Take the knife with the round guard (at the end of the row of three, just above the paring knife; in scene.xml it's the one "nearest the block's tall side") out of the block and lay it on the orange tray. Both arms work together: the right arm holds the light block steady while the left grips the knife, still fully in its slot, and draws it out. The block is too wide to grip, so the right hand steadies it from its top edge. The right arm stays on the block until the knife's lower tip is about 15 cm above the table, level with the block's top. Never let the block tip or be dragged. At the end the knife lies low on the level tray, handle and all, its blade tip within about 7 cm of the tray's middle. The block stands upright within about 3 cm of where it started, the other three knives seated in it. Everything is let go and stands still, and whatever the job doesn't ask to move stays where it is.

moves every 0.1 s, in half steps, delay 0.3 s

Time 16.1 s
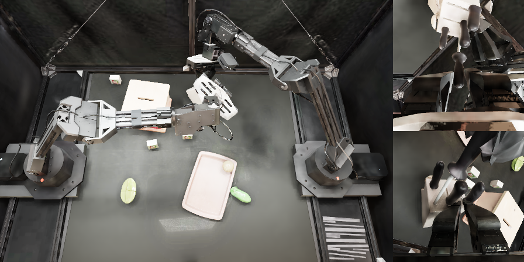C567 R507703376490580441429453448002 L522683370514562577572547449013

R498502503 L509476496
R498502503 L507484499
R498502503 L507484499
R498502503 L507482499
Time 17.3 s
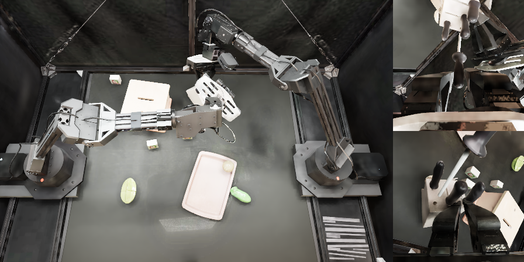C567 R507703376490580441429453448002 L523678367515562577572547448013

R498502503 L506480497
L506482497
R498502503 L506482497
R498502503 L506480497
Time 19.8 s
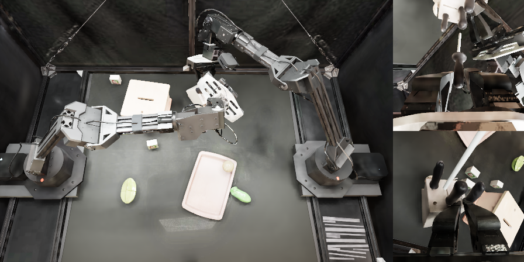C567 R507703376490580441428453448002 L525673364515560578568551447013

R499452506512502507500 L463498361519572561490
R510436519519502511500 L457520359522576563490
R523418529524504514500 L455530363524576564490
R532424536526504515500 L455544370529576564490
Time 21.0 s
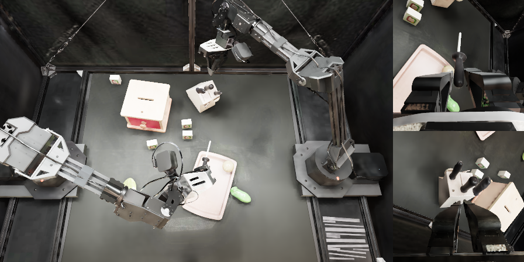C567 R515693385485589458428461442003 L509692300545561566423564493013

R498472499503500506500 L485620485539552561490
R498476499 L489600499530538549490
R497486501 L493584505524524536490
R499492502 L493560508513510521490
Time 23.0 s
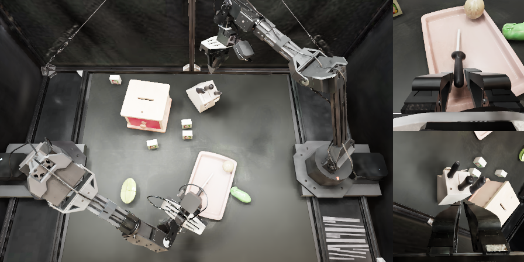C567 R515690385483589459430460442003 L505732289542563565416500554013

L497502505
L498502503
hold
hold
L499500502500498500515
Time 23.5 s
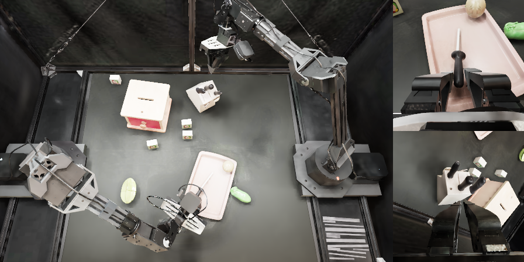C567 R515690385483589459430460442003 L504732289542563566416499554013

L500502500500500500515
L500500500500500500512
hold
L501492498
L501486498
L497466496
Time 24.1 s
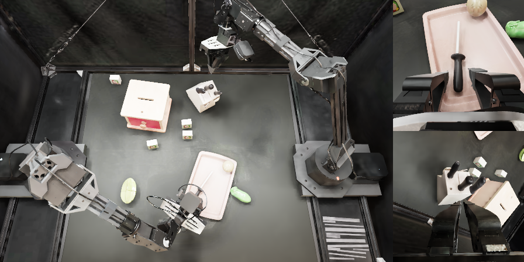C567 R515690385483589459430460442003 L504733289541563566416499554026

L497442494
L498418487
L498404483
L498406478
L500410475497502494500
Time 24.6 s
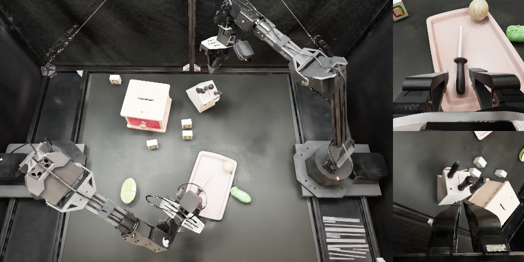C567 R515690385483589459430460442003 L503729290540563567415497553026

L502428480497502494500
L505444482498502495500
L505460487
L507472488
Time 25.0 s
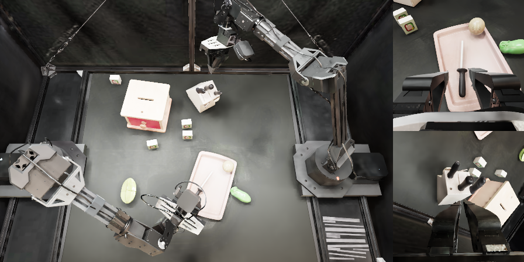C567 R515690385483589459430460442003 L502717288540563567415497553026

L507476488
L507478488496502495500
L507478488496502495500
L507476488497504496500
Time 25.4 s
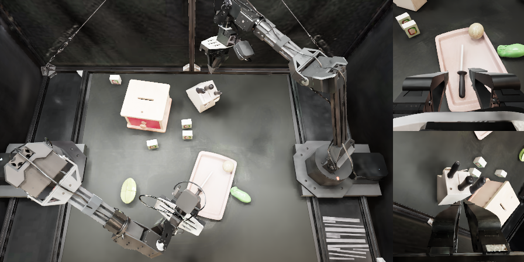C567 R515690385483589459430460442003 L502714287539562568415497552026

L505482491
L503490495
L503494499
hold
hold
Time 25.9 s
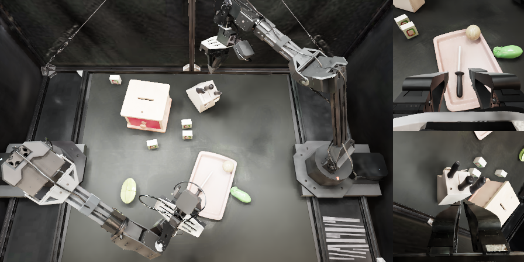C567 R515690385483589459430460442003 L502711286541563566415499553026

hold
hold
hold
hold
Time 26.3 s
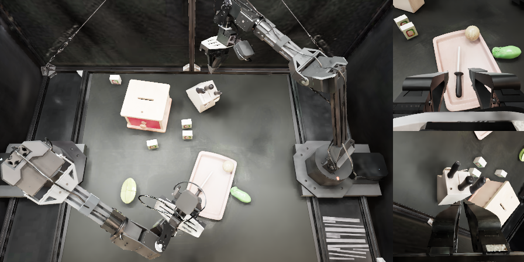C567 R515690385483589459430460442003 L502711286541563566416499554026

hold
hold
hold
hold
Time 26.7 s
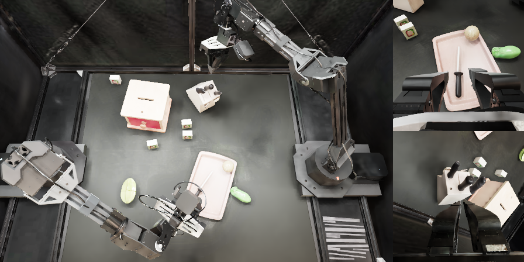C567 R515690385483589459430460442003 L502711286541563566416499554026

hold
hold
hold
hold
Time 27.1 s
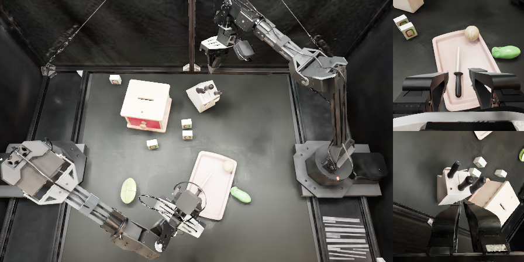C567 R515690385483589459430460442003 L502711286542563566416499554026

done
